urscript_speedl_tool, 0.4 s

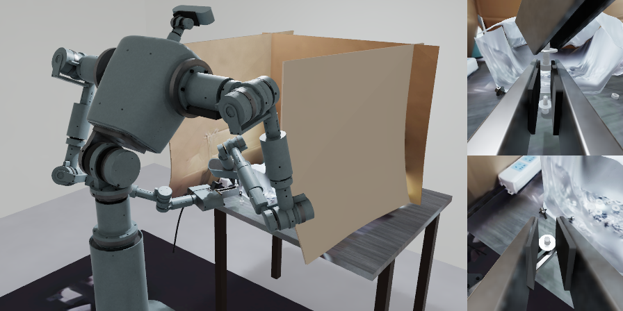R 12 770 1812, 17 67 73, 98 0 -22, 16. L 6 811 1809, 88 1 48, 48 0 -88, 9. Camera 878, 0 34 94, 100 0 0

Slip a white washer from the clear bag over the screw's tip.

speedl(in_tool([0.001, 0.001, 0.000, 0.00, 0.01, -0.01]), a=5) # right
rq_move(170) # right
speedl(in_tool([0.000, 0.000, 0.000, 0.00, 0.00, 0.00]), a=5) # left
rq_move(246) # left
